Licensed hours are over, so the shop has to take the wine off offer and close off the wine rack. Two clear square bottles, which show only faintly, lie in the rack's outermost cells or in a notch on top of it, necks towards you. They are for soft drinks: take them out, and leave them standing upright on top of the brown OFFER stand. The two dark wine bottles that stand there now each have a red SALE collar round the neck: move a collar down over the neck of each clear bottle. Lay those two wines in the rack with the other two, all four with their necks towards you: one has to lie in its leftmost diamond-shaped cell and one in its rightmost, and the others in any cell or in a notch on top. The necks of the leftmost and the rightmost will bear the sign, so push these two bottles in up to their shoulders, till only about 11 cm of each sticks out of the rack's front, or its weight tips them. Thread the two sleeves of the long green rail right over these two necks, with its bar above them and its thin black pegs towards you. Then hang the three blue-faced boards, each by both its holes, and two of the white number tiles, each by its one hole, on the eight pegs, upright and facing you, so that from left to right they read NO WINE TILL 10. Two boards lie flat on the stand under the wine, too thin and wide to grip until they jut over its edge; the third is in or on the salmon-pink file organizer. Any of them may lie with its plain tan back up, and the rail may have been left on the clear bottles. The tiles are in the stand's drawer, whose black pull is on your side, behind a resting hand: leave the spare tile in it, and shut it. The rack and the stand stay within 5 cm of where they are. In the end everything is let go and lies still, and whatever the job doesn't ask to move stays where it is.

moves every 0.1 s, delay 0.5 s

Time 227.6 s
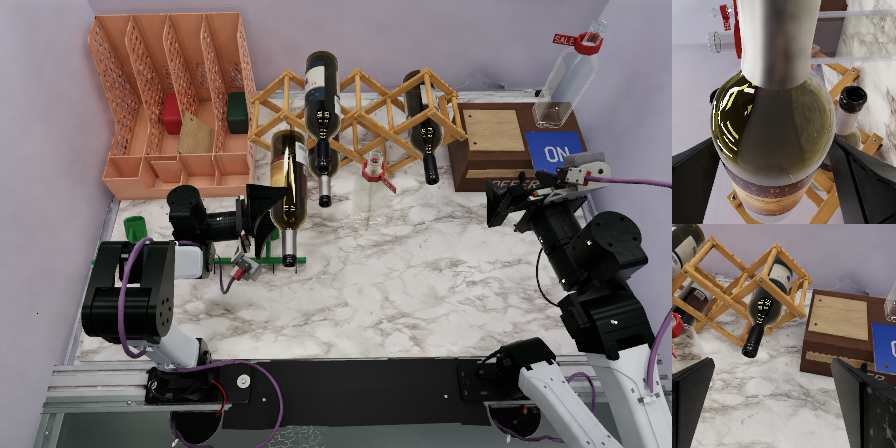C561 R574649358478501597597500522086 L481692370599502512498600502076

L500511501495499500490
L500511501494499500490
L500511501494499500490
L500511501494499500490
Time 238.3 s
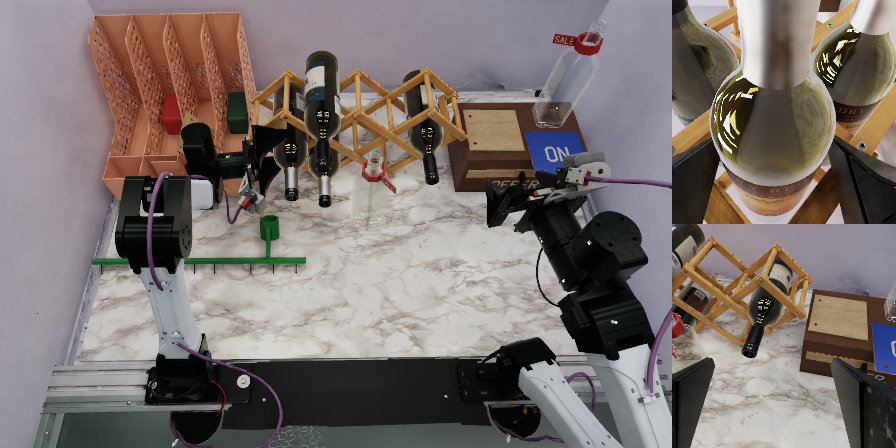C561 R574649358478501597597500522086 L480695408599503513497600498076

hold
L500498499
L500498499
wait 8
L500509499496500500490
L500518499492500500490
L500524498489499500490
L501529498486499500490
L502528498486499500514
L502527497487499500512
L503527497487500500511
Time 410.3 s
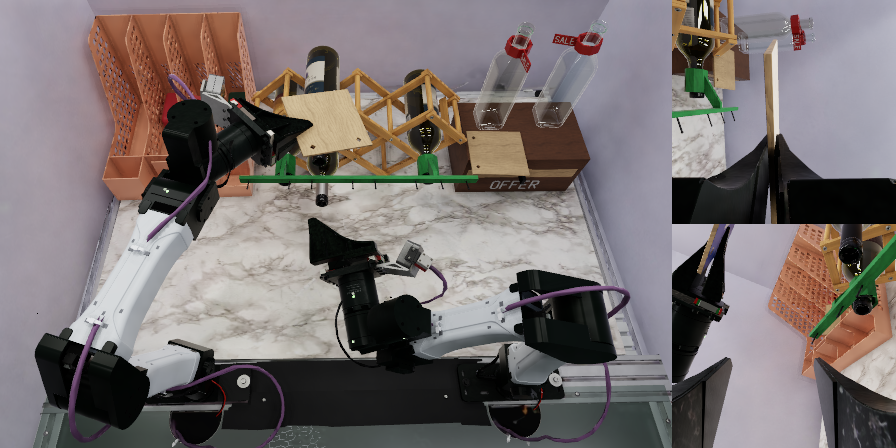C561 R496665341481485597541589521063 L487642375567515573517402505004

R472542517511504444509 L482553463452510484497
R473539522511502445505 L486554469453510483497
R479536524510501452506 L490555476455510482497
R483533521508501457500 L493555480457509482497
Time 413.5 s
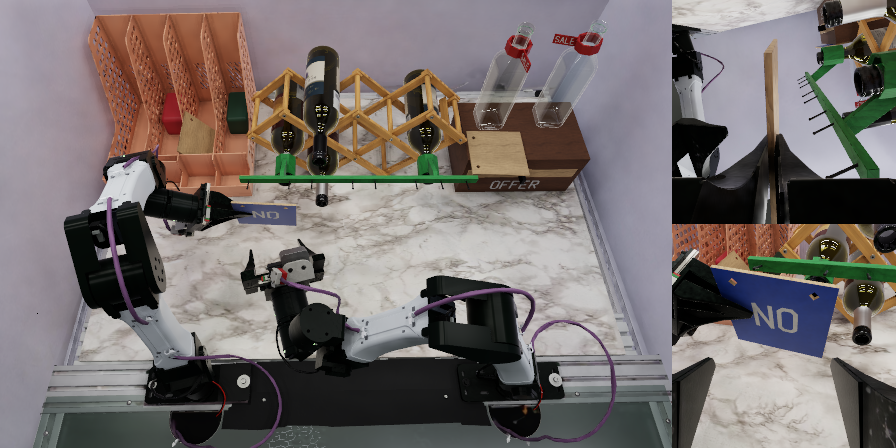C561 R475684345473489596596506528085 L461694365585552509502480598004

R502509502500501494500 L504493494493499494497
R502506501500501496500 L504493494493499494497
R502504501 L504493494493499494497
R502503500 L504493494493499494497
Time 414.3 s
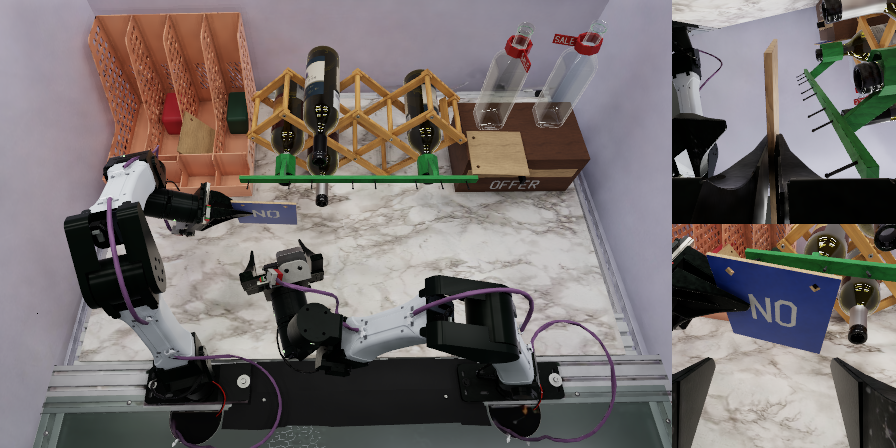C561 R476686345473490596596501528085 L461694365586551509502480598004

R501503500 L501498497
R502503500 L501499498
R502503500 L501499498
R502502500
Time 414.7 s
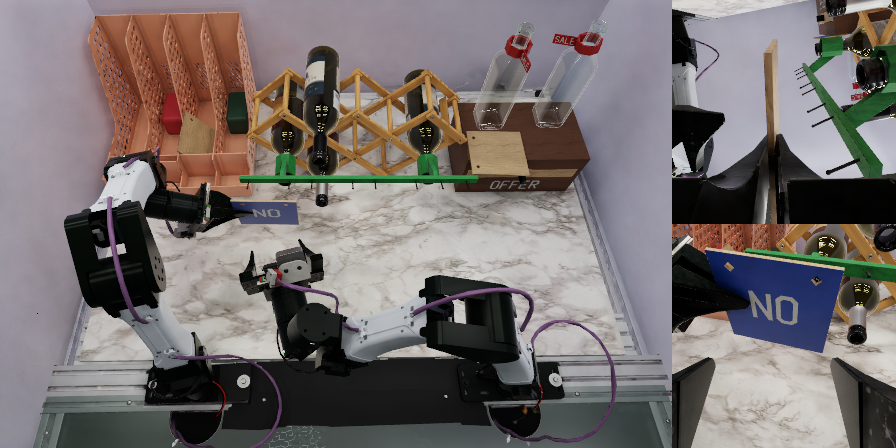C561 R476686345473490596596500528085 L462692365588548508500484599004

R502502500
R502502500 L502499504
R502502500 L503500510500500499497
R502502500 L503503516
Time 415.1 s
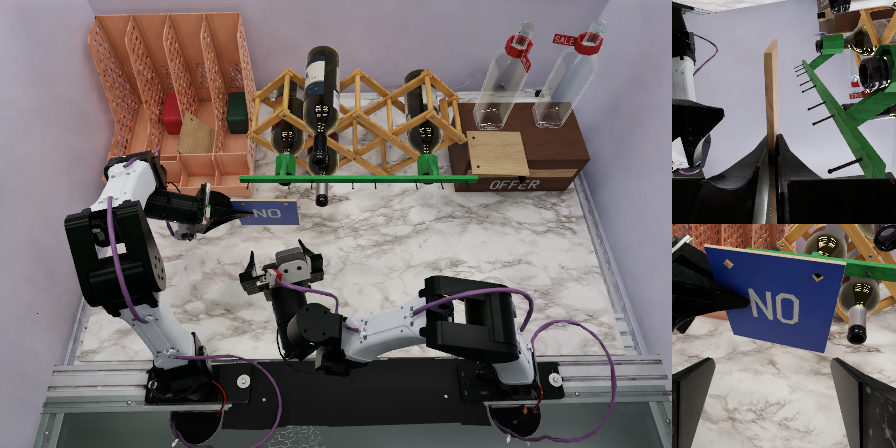C561 R476686345473490596596500528085 L462692364588547507500486599004

R502502500 L502506521
R502502500 L501509522
R502502500 L500509522
R501502500 L500508517
R501502500 L499505513
R501502500 L499503509
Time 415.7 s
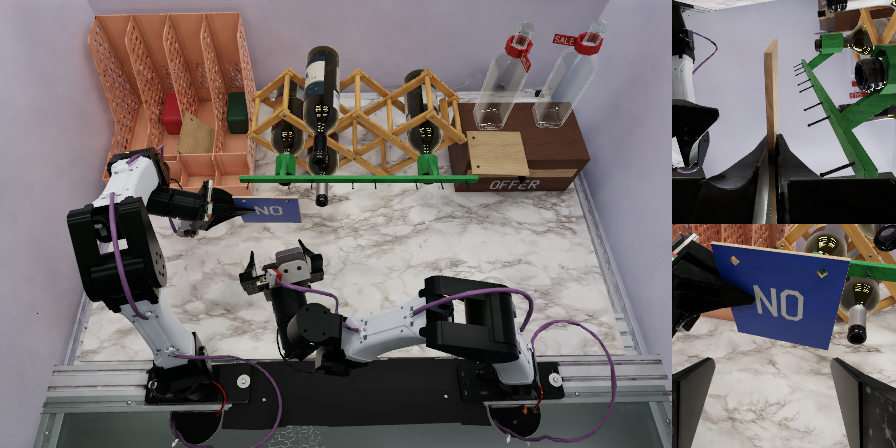C561 R476686345473490596596500528085 L463693367589546505501487599004

R501502500 L499501506
R501502500 L499501505
R501502500 L499501504
R501502500 L499501504
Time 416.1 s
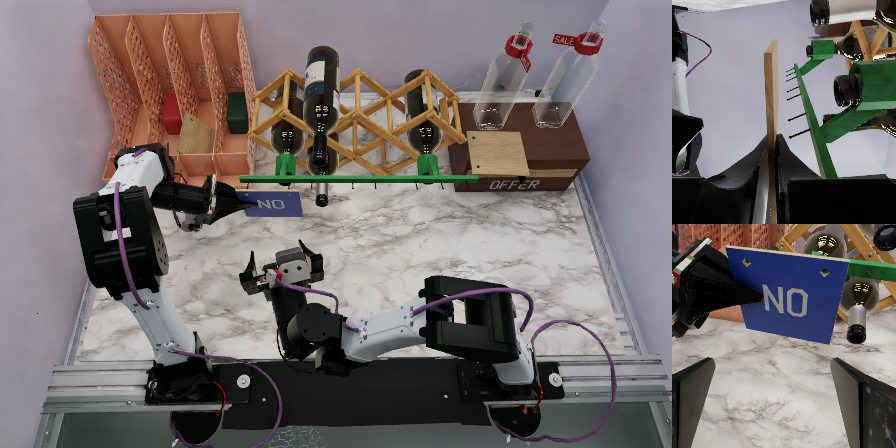C561 R476686345473490596596500527085 L463695372589546505500488599004

L499500504
L499500504
L499501504
L499501504
L499501504
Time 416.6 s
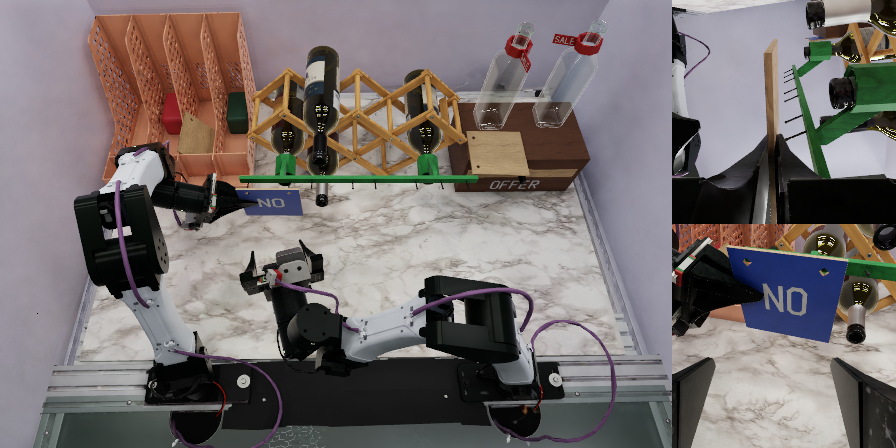C561 R476686345473490596596500527085 L463695372589546506500487599004

L499500504
L499501504
L500501504
L500501503
L500501503
L500500502
L500500502
L500500502
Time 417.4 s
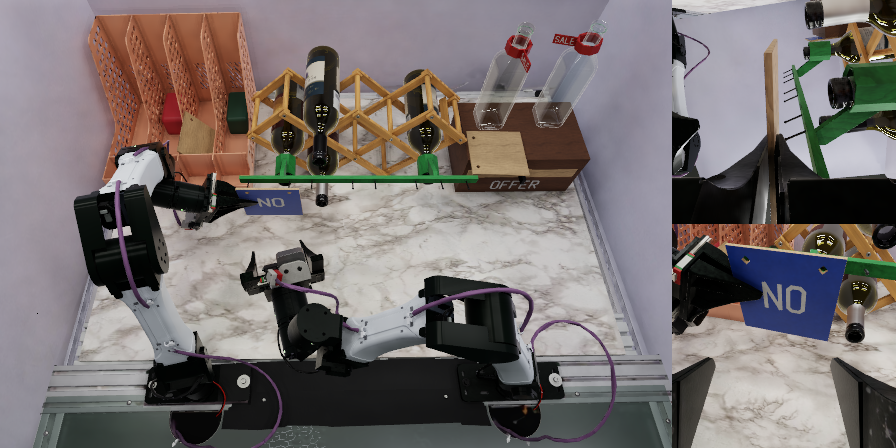C561 R476687345473490596596500527085 L463695373589546506500487599004

L500500502
L500500502
L500500502
hold
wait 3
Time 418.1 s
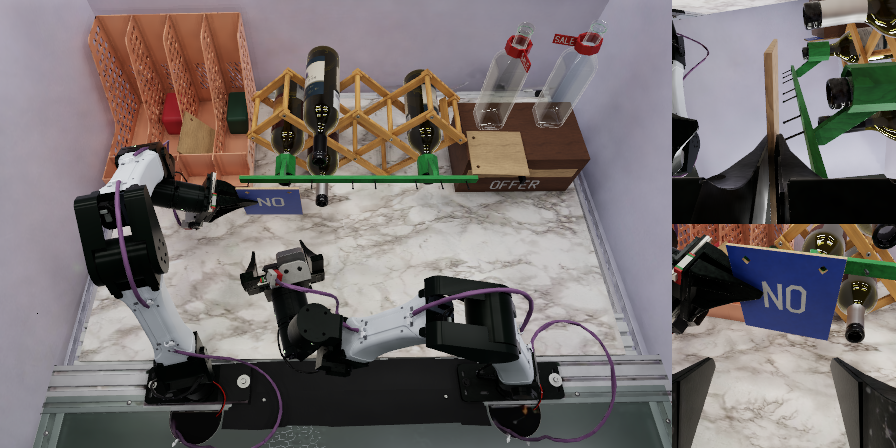C561 R476687345473490596596500527085 L463695373588546506500487599004

hold
L499501502500501499497
L499501504
L499502506
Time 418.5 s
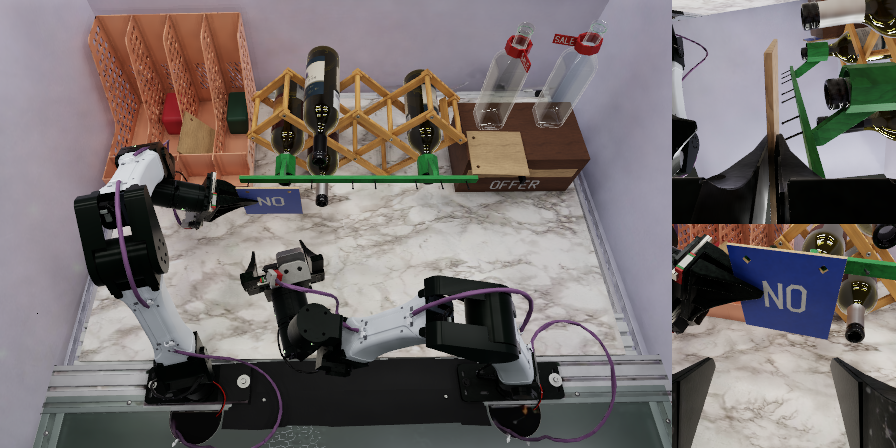C561 R476687345473490596596500527085 L463696373588546507500486599004

L500502503
L500502502
L501502501
L500502501
L501502501
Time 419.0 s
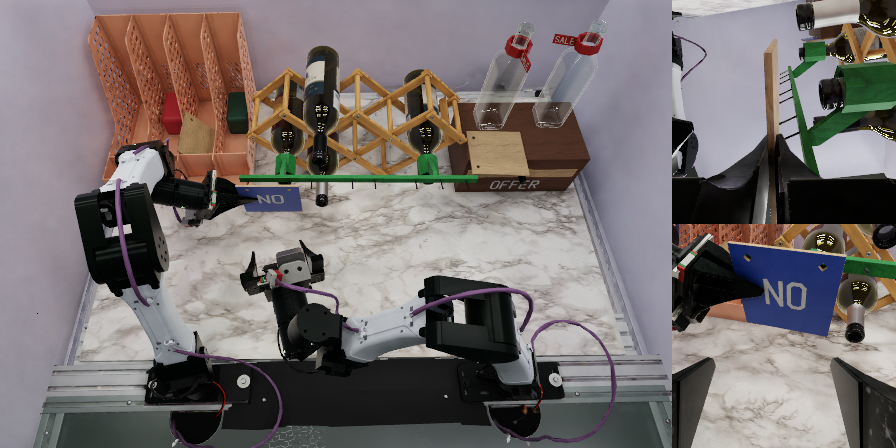C561 R476687345473490596596500527085 L463696375589546507499486599004

L500501501
L500500501
hold
hold
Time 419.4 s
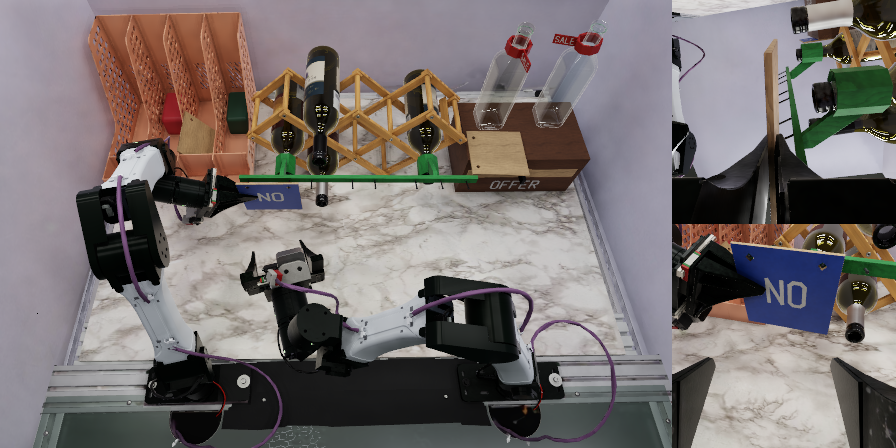C561 R476687345473490596596500527085 L463697376589546507500486599004

hold
L501501498
L501501498
L501500498
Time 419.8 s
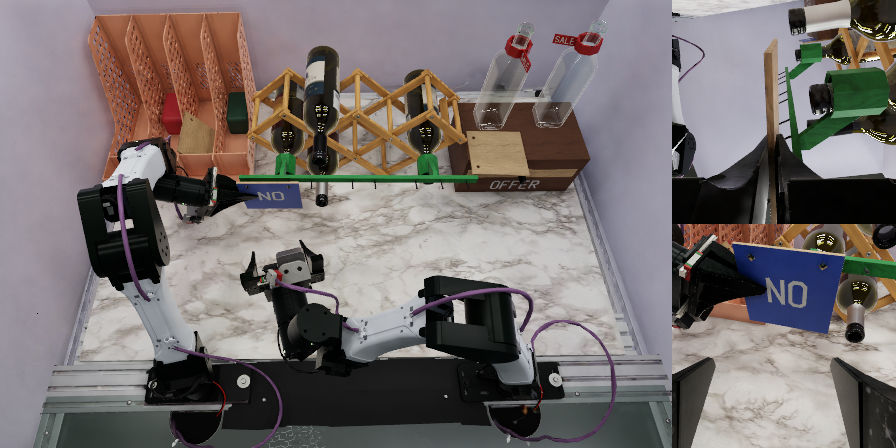C561 R476687345473490596596500527085 L463696377589546507500485599004

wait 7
L500500500
L500500501
L500500502
L500500503
L500499502
L500499502
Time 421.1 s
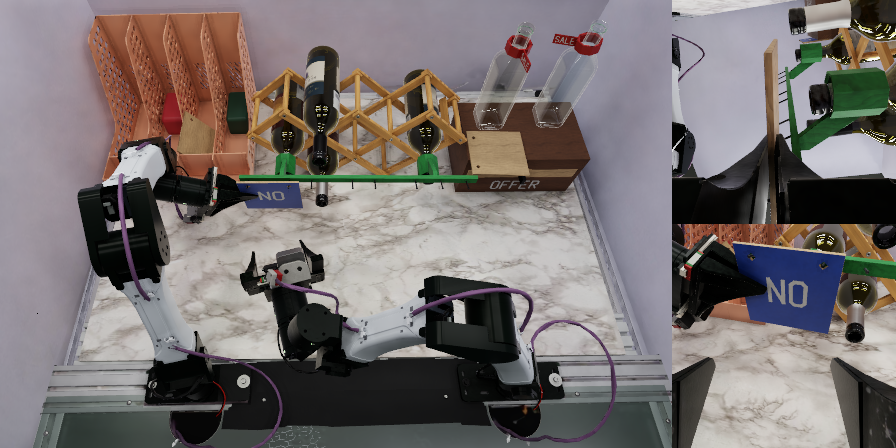C561 R476687345473490596596500527085 L463696377589546506500486599004

L499500501
L499501502
L499500502501501501514
L499500502501501501509
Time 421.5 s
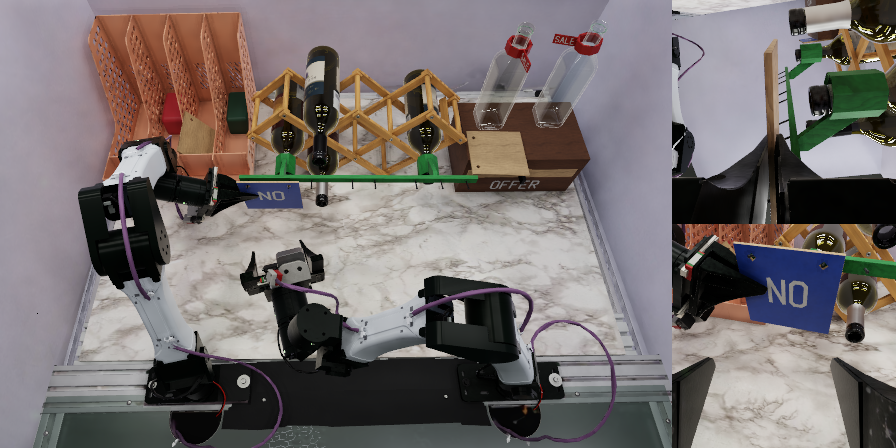C561 R476687345473490596596500527085 L463697377589545506500487599004

L499500501501500501508
hold
hold
hold
hold
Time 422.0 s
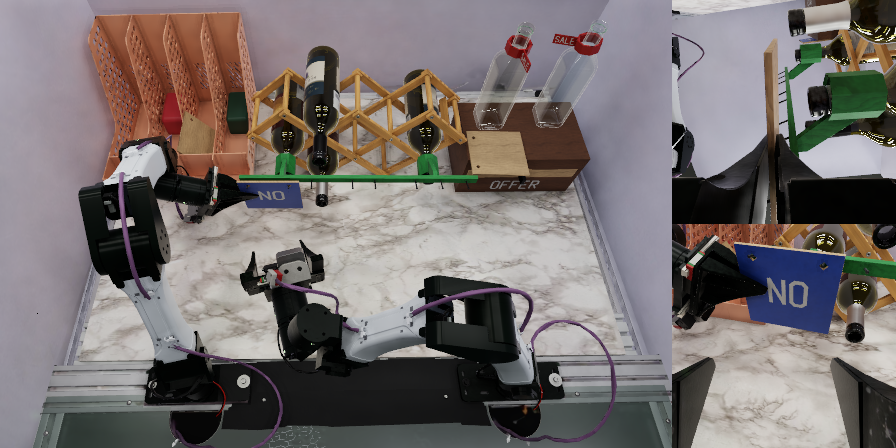C561 R476687345473490596596500527085 L463697378589545506500487599014

hold
hold
hold
hold
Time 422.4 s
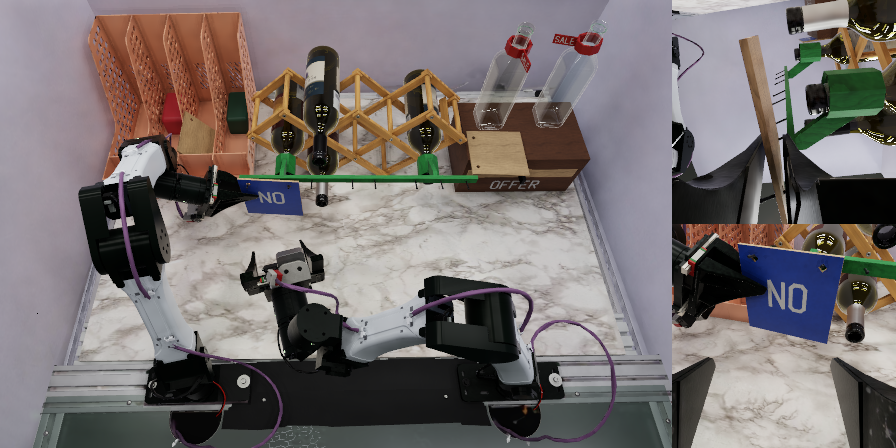C561 R476687345473490596596500527085 L463696378589545506500486599013

hold
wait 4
L492499500501501501500
L485498502502501502500
L478497501502501502500
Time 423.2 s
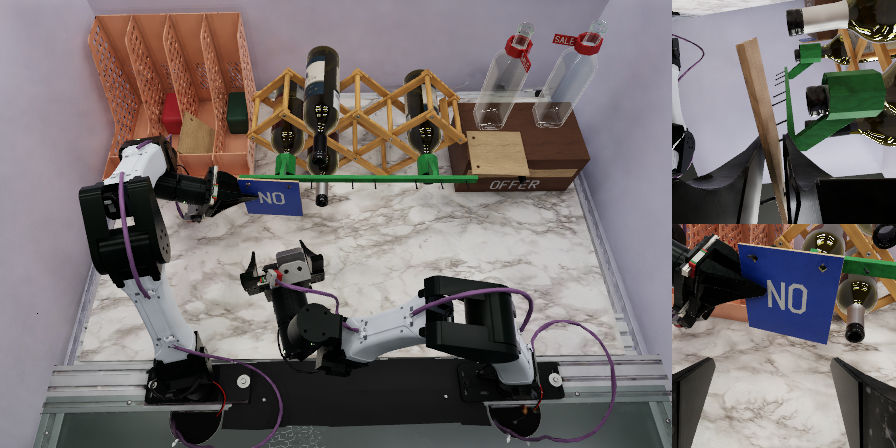C561 R476687345473490596596500527085 L463697378589545506500486599013

L472498501
L470501500
L471503497498502502500
L469497495499502510500
L465489493500502519500
L470496489507504523500
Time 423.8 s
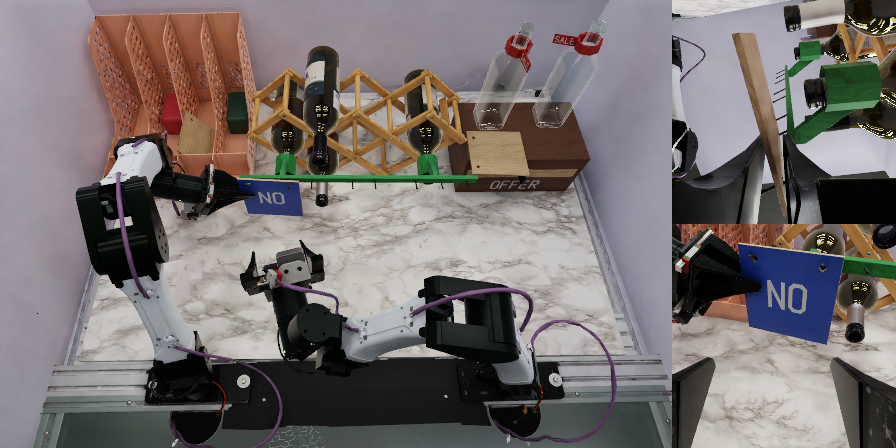C561 R476687345473490596596500527085 L459695379589546508500483598013

L477504484513506524500
L483505479521509525506
L483506480529512526506
L477503490534514528509
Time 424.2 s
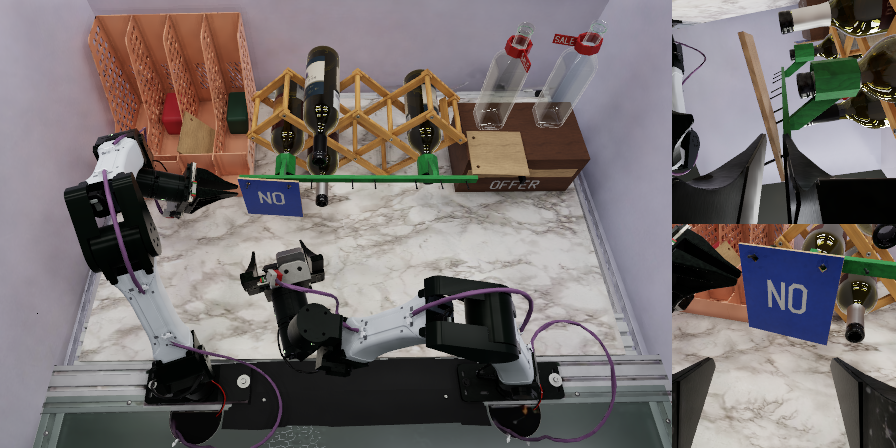C561 R476687345473490596596500527085 L450695379586551509500483599013

L471502498536515530505
L466501509536518530507
L462501515534520530500
L457499524533523529506
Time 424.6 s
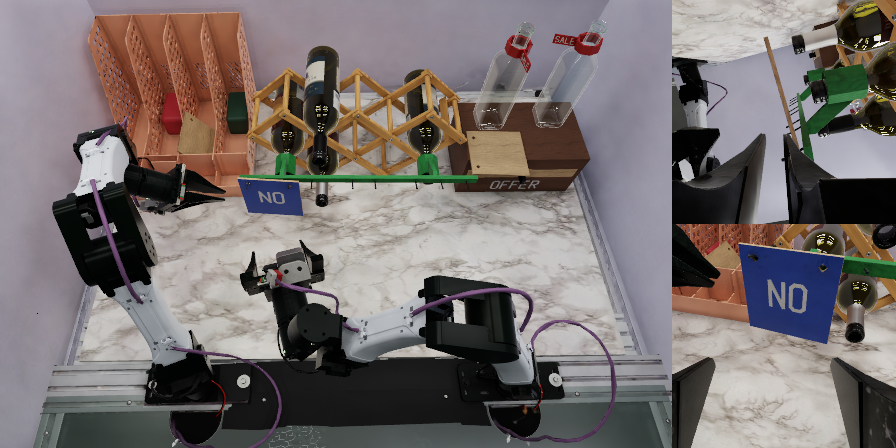C561 R476687345473490596596500527085 L446695374575565513510470595018

L451494534534525530500
L448493544534525531507
L447499549531525532505
L449507556529523532506
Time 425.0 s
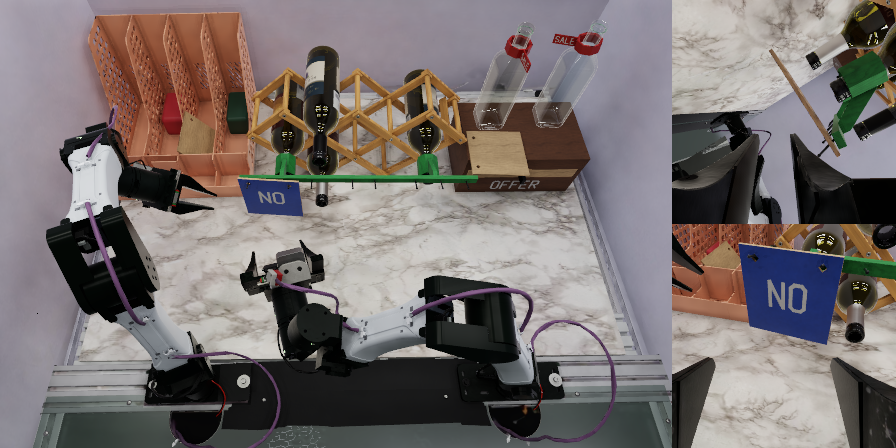C561 R476687345473490596596500527085 L440694373561575525532448579026

L450508563530521533500
L455509572533516533500
L460509579535513533500
L466503580535509530500
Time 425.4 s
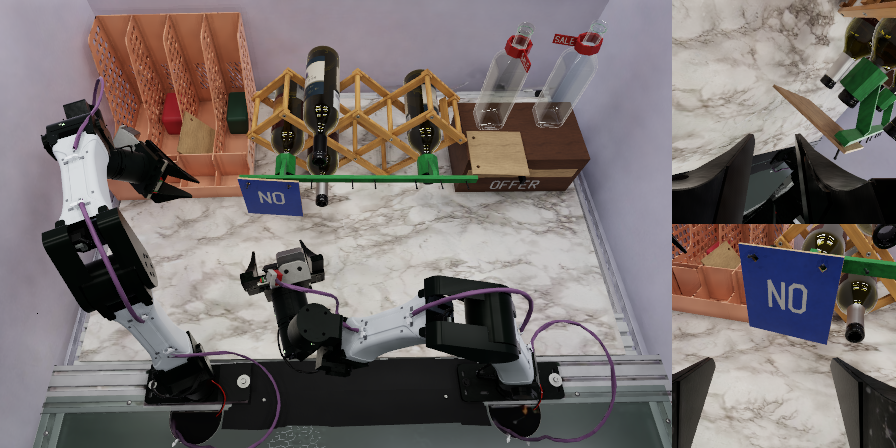C561 R476687345473490596596500527085 L429690382549579538560438551033

L473499579534508527500
L478499566528505522500
L480499554523503518500
L483499539516501514500
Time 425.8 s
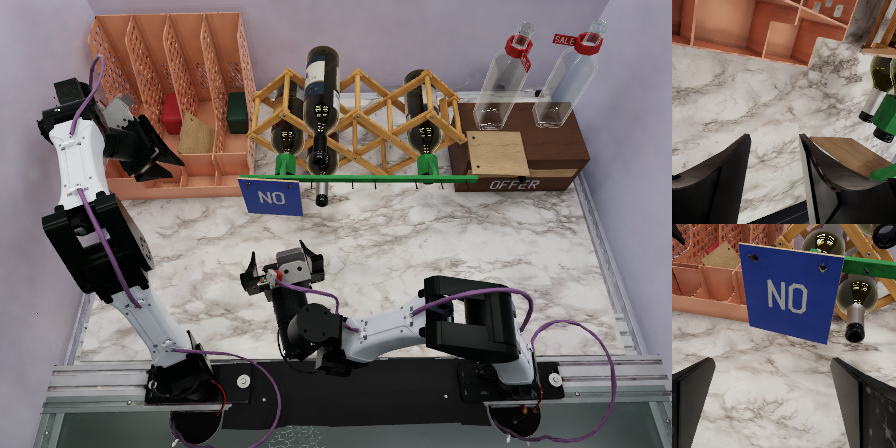C561 R476687345473490596596500527085 L417693400534577554582448522036

L486499529512501511500
L488501521508500509500
L490503517506500507500
L491504514504500506500
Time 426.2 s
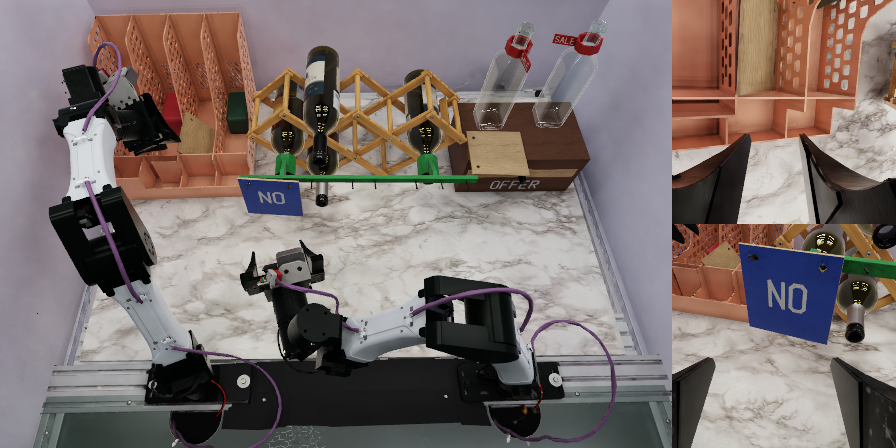C561 R476687345473490596596500527085 L414693415527568568590457507036

L492505513504500506500
L492505512503500506500
L493505512503500506500
L493505512503500505500
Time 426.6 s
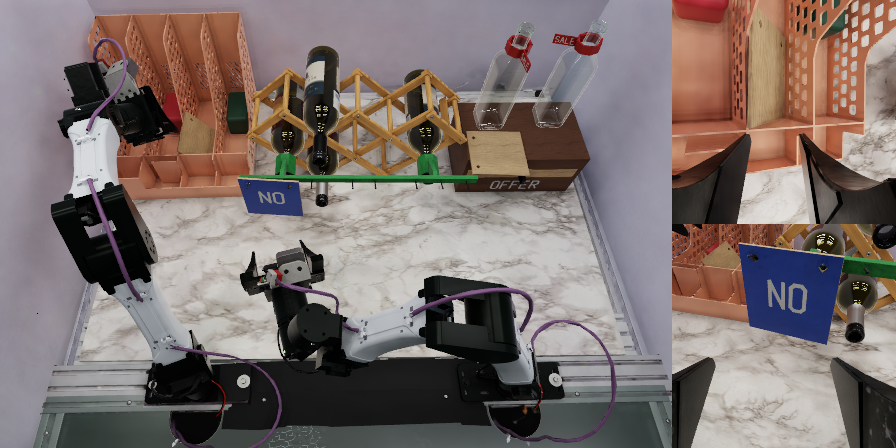C561 R476687345473490596596500527085 L412692419524564573592461504036

L493505512503501505500
L493505512503501505500
L492505511503500505500
L492504511504500505500
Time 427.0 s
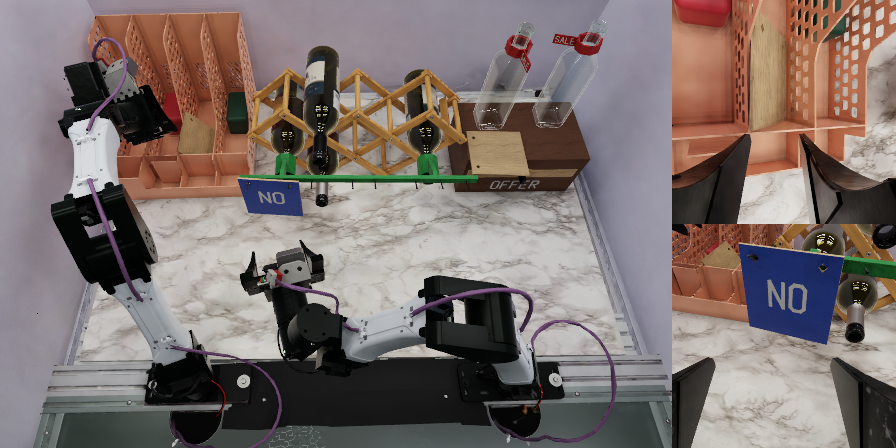C561 R476687345473490596596500527085 L412692419523564573592462504036

L493503511504500505500
L493503511504500505500
L493502511504500505500
L493501511504500505500
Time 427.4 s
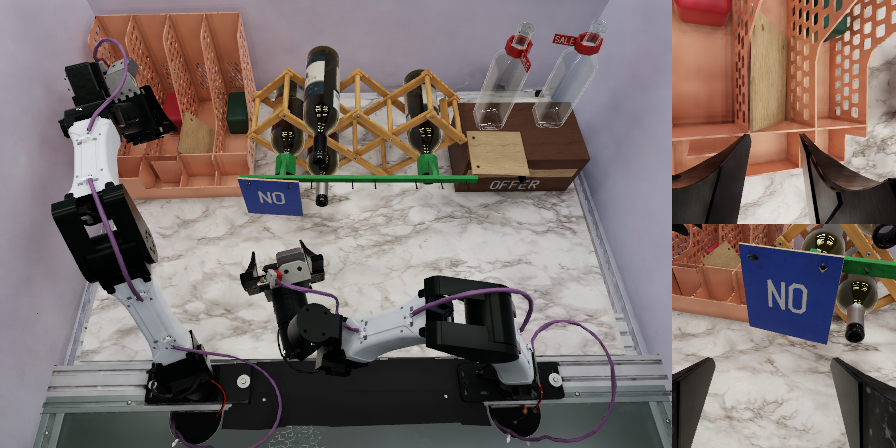C561 R476687345473490596596500527085 L412692419524564573592462504036

L493502511504500505500
L493502510503500505500
L494503509502500504500
L495503508502501504500
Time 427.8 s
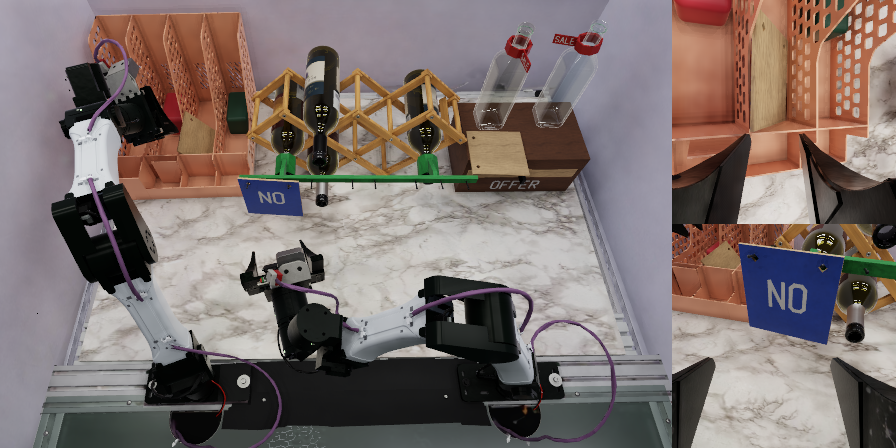C561 R476687345473490596596500527085 L412693419524564573592462504036

L495503508502501504500
L495503508502500504500
L495502508502500503500
L495502508502500503500
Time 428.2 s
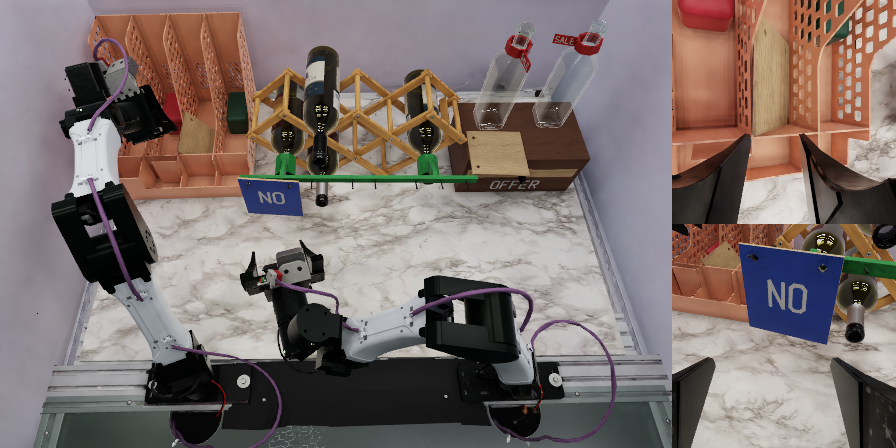C561 R476687345473490596596500527085 L411692420523563574593463503036

L495502508502500503500
L496502508502500503500
L495502508502500503500
L495502508502500503500
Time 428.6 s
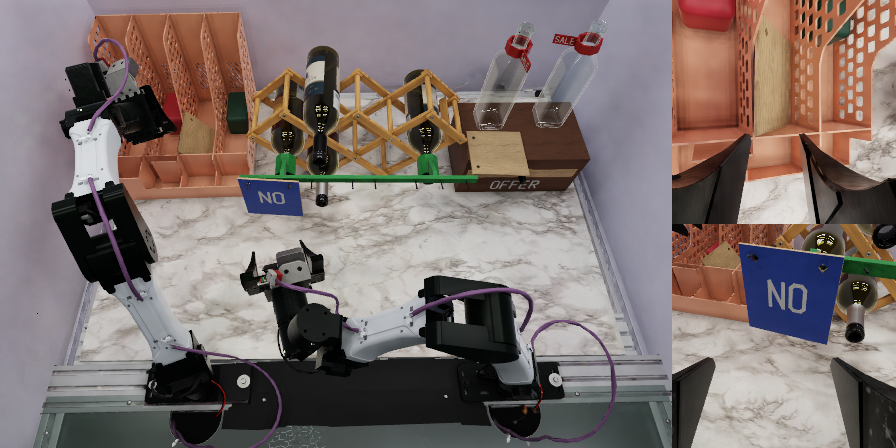C561 R476687345473490596596500527085 L411693420522564574593463503036

L496502508502500503500
L496502508502500503500
L495502508502500503500
L495502508502500503500
L495502508502500503500
L495502508502500503500
L495502508502500503500
L496502507502500503500
L497499506502500503500
L498495504502500502500
L499494503
L499494503
L499494503
L499494503
L499495503
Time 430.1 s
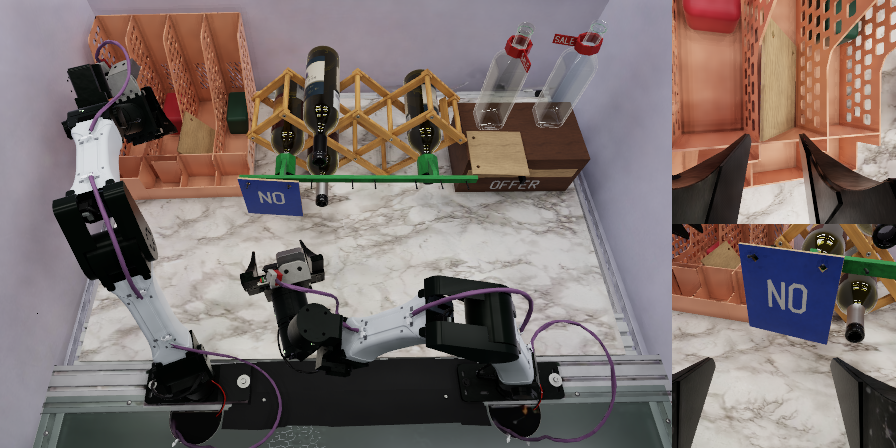C561 R476687345473490596596500527085 L410694421521564574594465503036

L499494503
L499494503
L499494503
L500499506
L501503509
L504512515
L506520519
L506522519
L504521517
L502516514
L500513511502497499500
L500510508501497499500
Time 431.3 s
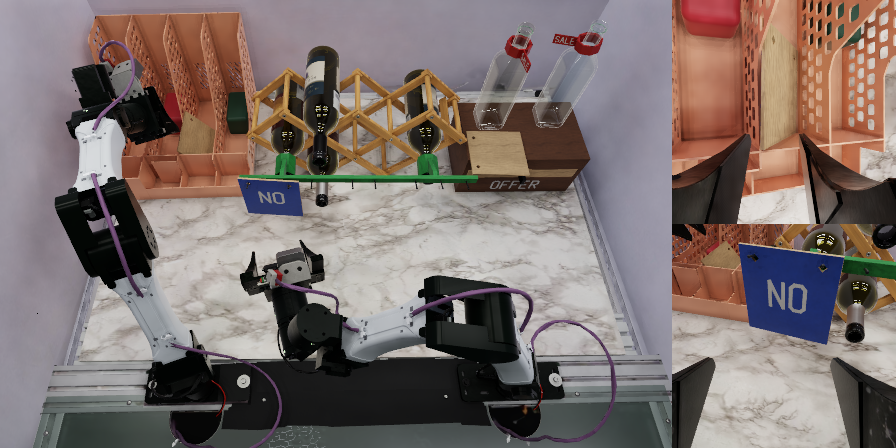C561 R476687345473490596596500527085 L411698424521564574594466502036

L501508505
L501508501
L501507499499498498500
L501506498499498497500
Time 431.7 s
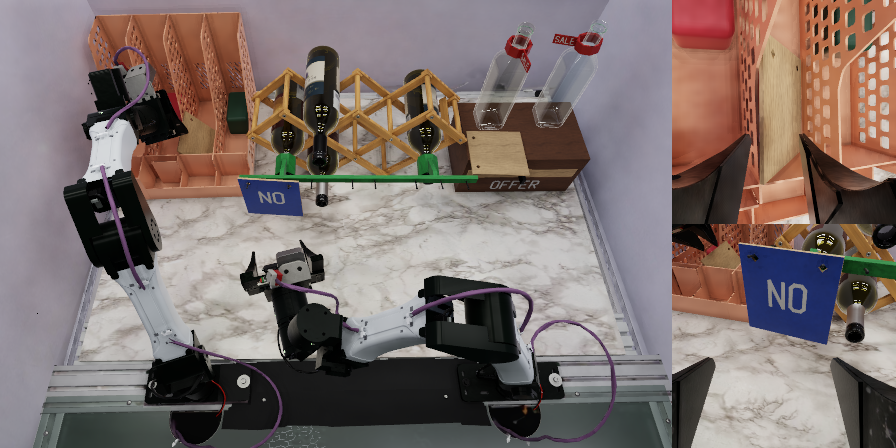C561 R476687345473490596596500527085 L413704429521563574594467501036

L501507497498498497500
L501507496498498497500
L501508496498498497500
L501508496498498497500
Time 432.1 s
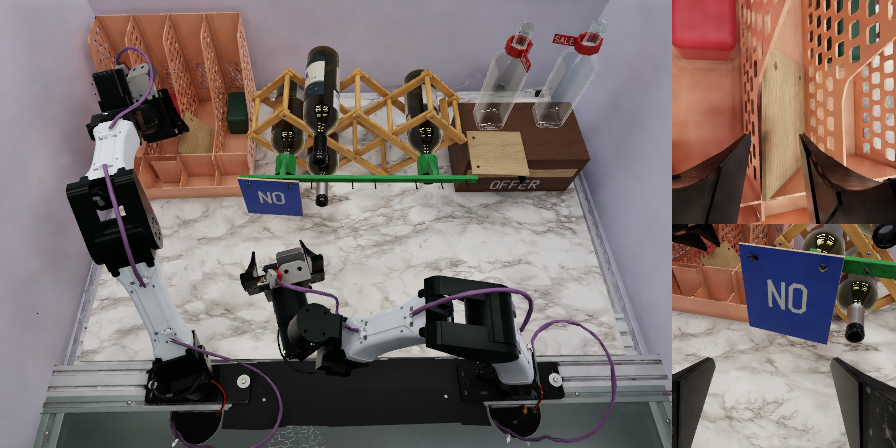C561 R476687345473490596596500527085 L413704431520562576595468501036

L501508496498498497500
L501507496498499497500
L501507496498499498500
L501506496498499498500
L501505496498499498500
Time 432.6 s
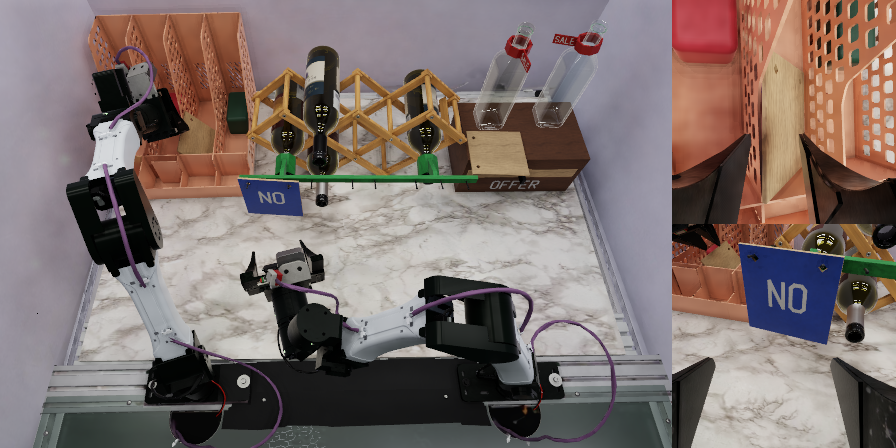C561 R476687345473490596596500527085 L413704431520562576595468501036

L501505496498499498500
L501505497498499498500
L501505496498499498500
L501505496498499498500
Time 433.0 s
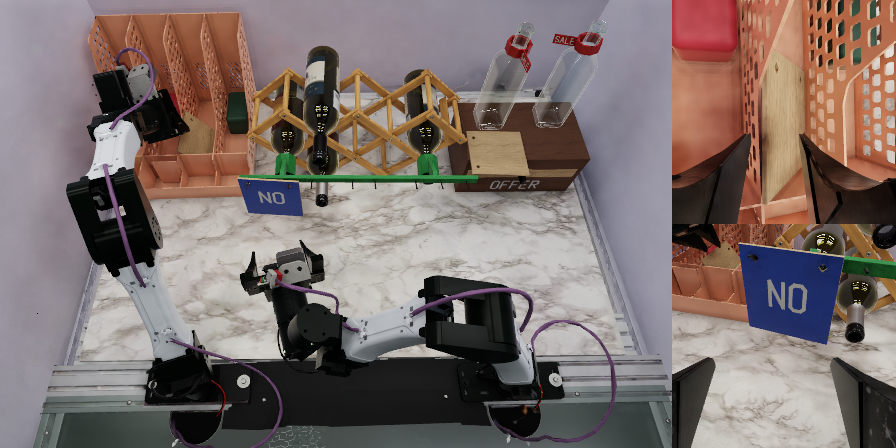C561 R476687345473490596596500527085 L413705431520562576595468501036

L501505497498499498500
L501505497498499498500
L501504496498499498500
L501504496
L501505496
L501505497
L501505497498499498500
L501505497
L501505496498499498500
L501505496
L501505497
L501503497
L501503497
L501503497
L500503497
L501503497
L501503497
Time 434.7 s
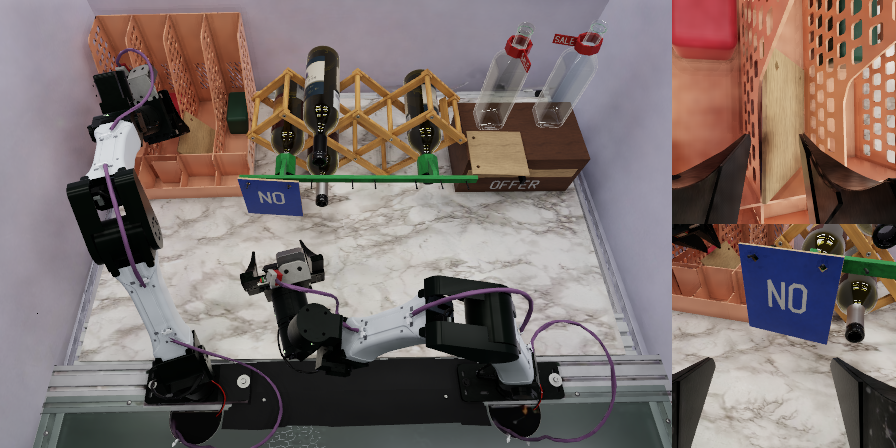C561 R476687345473490596596500527085 L413705431520562576594467502036

L501503497
L501503497
L500503497
L501502498
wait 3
L503500499
L506500499
L506500499
L508500499
L509498500
L507497500
L509494501
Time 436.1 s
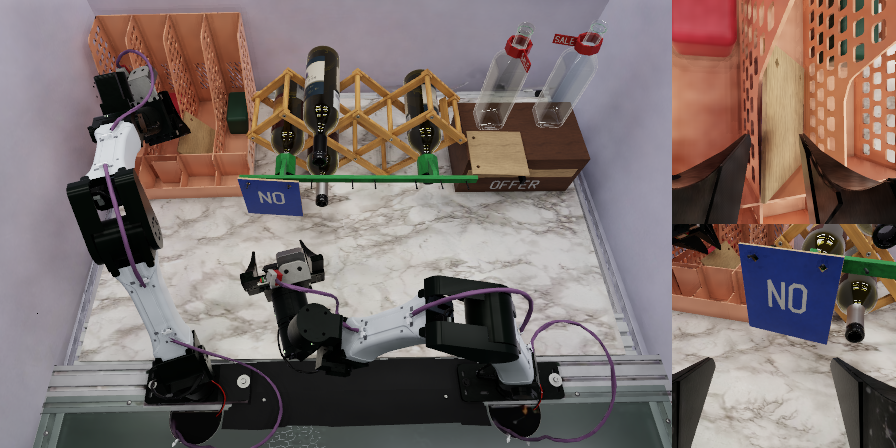C561 R476687345473490596596500527085 L413706430520563575594466503036

L512493501
L513492501
L514489500
L515485499503502499500
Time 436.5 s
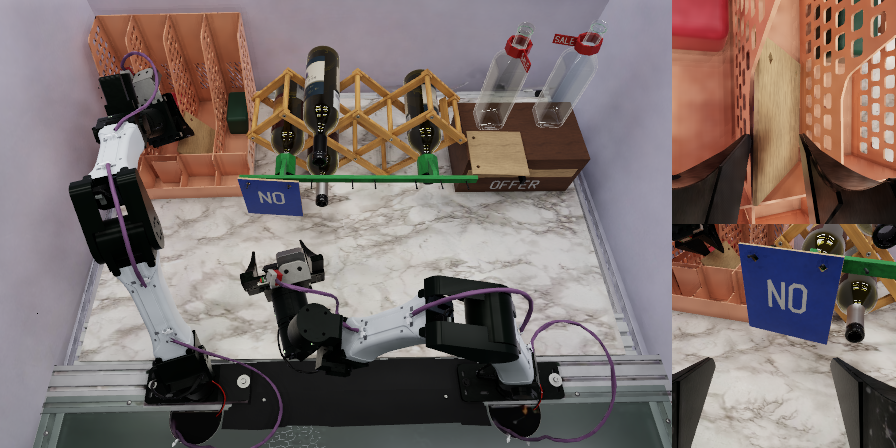C561 R476687345473490596596500527085 L415708430520564574594466504036

L515481499504502499500
L516478498504502499500
L517474498505503499500
L518471498505503499500
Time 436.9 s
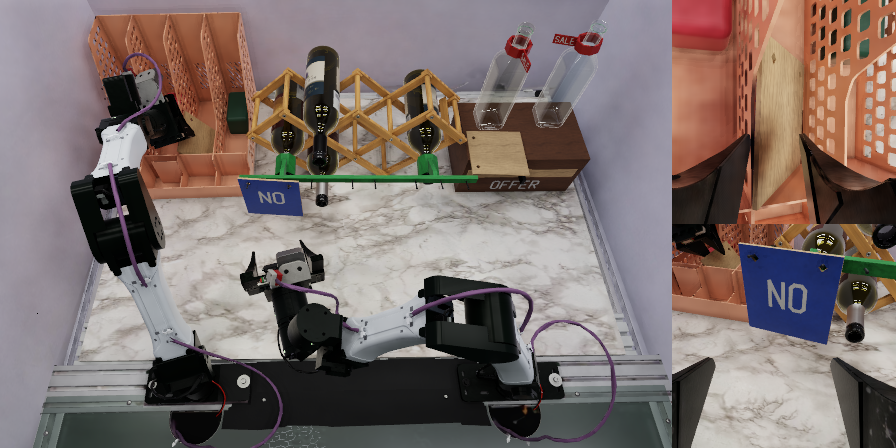C561 R476687345473490596596500527085 L415709430518564574594467505036

L519468498506503499500
L519466498507503499500
L520467498507503499500
L521469499507503498500
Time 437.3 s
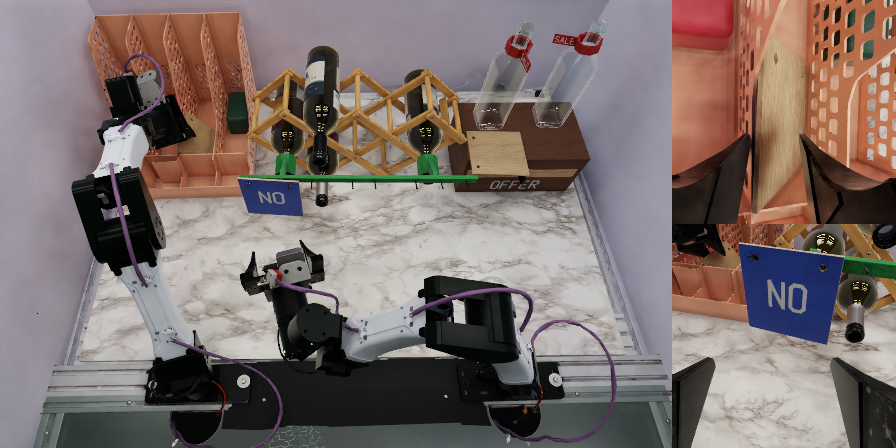C561 R476687345473490596596500527085 L415709430517565575594468506036

L521471500507503498500
L519472501507504498500
L519473501506504499500
L518473502506504499500
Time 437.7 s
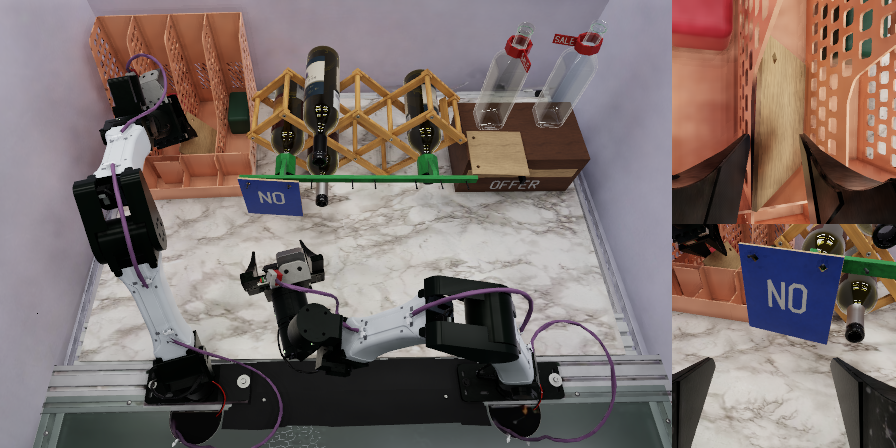C561 R476687345473490596596500527085 L417709430516565575595468507037

L518473502506504499500
L518476502506504498500
L517479502505504498500
L518482502504504498500
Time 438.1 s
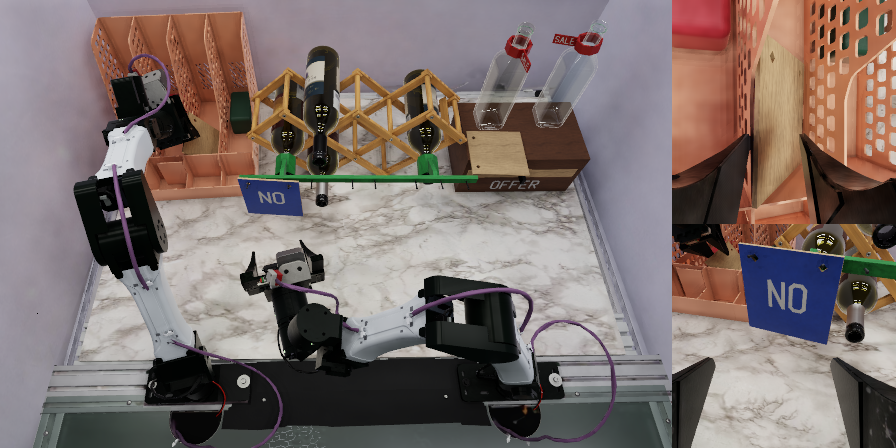C561 R476687345473490596596500527085 L418708429516564575595468507037

L518485502504504498500
L518488502503504498500
L517491503503505497500
L517493503502505497500
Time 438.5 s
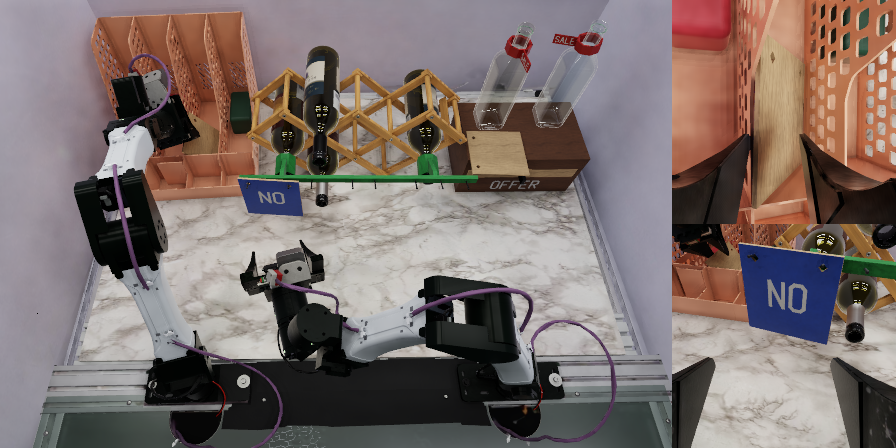C561 R476687345473490596596500527085 L418708430516564575595469507037

L517496503501505497500
L518496503502505497500
L517496503502505497464
L517496503502505497464
L519495503502505496475
L517495503502505497490
L516495502502505497490
L516495502502505497490
